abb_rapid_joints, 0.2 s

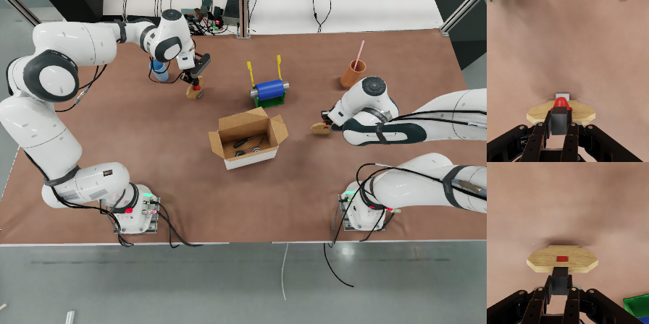R joints 26 -22 -4 -170 -15 158 -142, 339 -386 128, 19 0 -98, 2 100 1, 25. L joints 15 34 -46 -106 30 127 80, 568 256 124, -3 -1 -100, -83 56 2, 25. Camera -151 9 1051, 30 1 -95, -1 -100 -1
T_ROB_R: MoveAbsJ [25.5,-21.9,-3.8,-170.3,-15.2,158.3,-142.4], vmax, fine, tool0;
T_ROB_R: g_MoveTo 24.7;
T_ROB_L: MoveAbsJ [15.4,33.7,-46.4,-106.4,29.6,126.5,80.1], vmax, fine, tool0;
T_ROB_L: g_MoveTo 24.8;

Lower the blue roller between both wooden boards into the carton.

T_ROB_R: MoveAbsJ [25.5,-19.3,-3.5,-169.1,-15.3,158.9,-141.4], vmax, fine, tool0;
T_ROB_R: g_MoveTo 0.0;
T_ROB_L: MoveAbsJ [15.1,33.3,-45.6,-107.5,31.3,128.4,78.4], vmax, fine, tool0;
T_ROB_L: g_MoveTo 0.3;
